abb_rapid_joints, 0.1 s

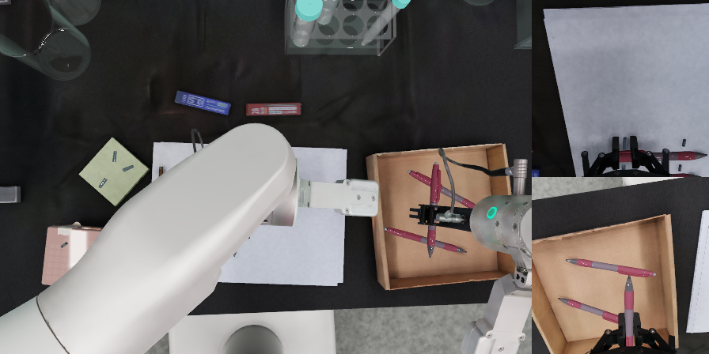R joints 102 49 -126 -92 -15 -38 55, 413 -270 78, 0 0 -100, 15 99 0, 9. L joints -83 0 111 -54 -30 44 -60, 466 -19 19, 0 0 -100, -99 12 0, 13. Camera 463 -31 594, 4 -2 -100, -7 -100 2
T_ROB_R: MoveAbsJ [102.0,49.0,-125.6,-91.7,-14.8,-37.9,55.3], vmax, fine, tool0;
T_ROB_R: g_MoveTo 8.6;
T_ROB_L: MoveAbsJ [-83.1,-0.5,111.0,-54.3,-30.3,44.1,-59.9], vmax, fine, tool0;
T_ROB_L: g_MoveTo 13.3;

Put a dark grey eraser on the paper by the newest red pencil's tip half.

T_ROB_R: MoveAbsJ [102.3,48.4,-125.4,-92.2,-13.9,-37.3,56.0], vmax, fine, tool0;
T_ROB_R: g_MoveTo 0.0;
T_ROB_L: MoveAbsJ [-85.2,0.8,110.6,-56.6,-30.6,45.2,-61.1], vmax, fine, tool0;
T_ROB_L: g_MoveTo 13.2;
